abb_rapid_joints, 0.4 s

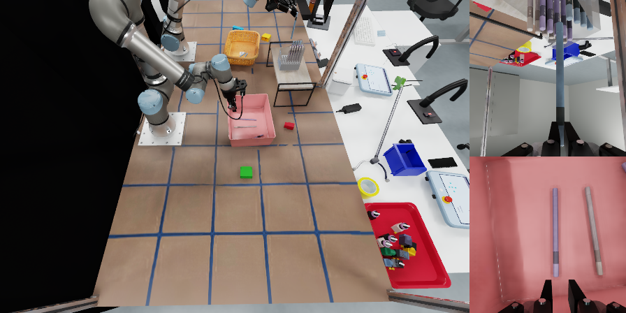R joints 82 -93 139 -148 -89 -3, 419 -297 93, 21 -2 -98, -9 -100 0, 18. L joints -89 -113 -89 -9 42 -155, 740 49 426, 58 -74 -35, 79 62 0, 7. Camera 420 -1111 979, 0 49 -87, 100 -1 -1
T_ROB_R: MoveAbsJ [81.6,-93.2,139.0,-148.5,-89.4,-2.9], vmax, fine, tool0;
T_ROB_R: g_MoveTo 17.7;
T_ROB_L: MoveAbsJ [-89.4,-112.9,-89.3,-8.8,42.0,-155.5], vmax, fine, tool0;
T_ROB_L: g_MoveTo 7.0;

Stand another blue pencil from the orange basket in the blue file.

T_ROB_R: MoveAbsJ [81.7,-83.4,140.6,-159.7,-89.4,-2.8], vmax, fine, tool0;
T_ROB_R: g_MoveTo 17.9;
T_ROB_L: MoveAbsJ [-89.4,-118.2,-94.1,1.2,42.0,-155.4], vmax, fine, tool0;
T_ROB_L: g_MoveTo 0.4;
